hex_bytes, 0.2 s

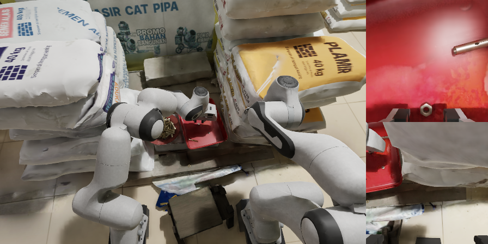R 337 879 502, -2 100 1, 100 2 7, 78. L 75 1164 678, 1 100 -1, 100 -1 -8, 30. Camera 1302, -2 87 50, 100 2 0

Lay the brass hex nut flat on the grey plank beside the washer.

8008008008008008000158017FE85B8008008009FE
